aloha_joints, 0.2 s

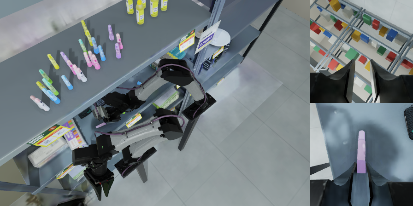R joints 60 120 71 11 -9 -18, 247 238 33, 26 76 -60, 97 -20 15, 15. L joints 68 45 31 -49 -37 75, -60 430 135, -43 56 -71, -10 -81 -58, 26. Camera -228 296 967, 37 -31 -87, -64 -77 0
[1.190, 0.783, 0.542, -0.857, -0.650, 1.304, 0.30, 1.055, 2.086, 1.236, 0.196, -0.151, -0.307, 0.17]

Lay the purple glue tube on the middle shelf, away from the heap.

[1.190, 0.783, 0.542, -0.857, -0.650, 1.304, 0.30, 1.059, 2.125, 1.224, 0.261, -0.163, -0.328, 0.00]
